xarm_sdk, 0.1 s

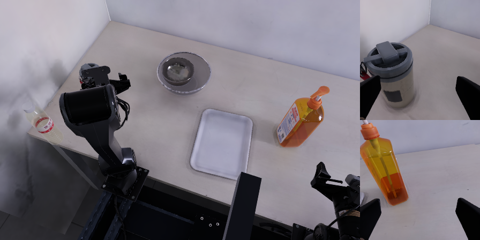R 178 -290 171, 94 4 -34, 0 -99 -13, 100. L 268 493 147, 74 54 -41, 59 -81 0, 100. Camera -201 37 851, 49 18 -85, 35 -94 0
right.set_servo_cartesian([177.6, -290.1, 170.6, -158.7, -68.4, -20.1])
right.set_gripper_position(850)
left.set_servo_cartesian([268.0, 493.0, 146.8, -179.9, -65.7, 36.0])
left.set_gripper_position(850)

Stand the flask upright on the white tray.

left.set_servo_cartesian([238.6, 511.6, 141.5, -179.7, -64.8, 41.4])
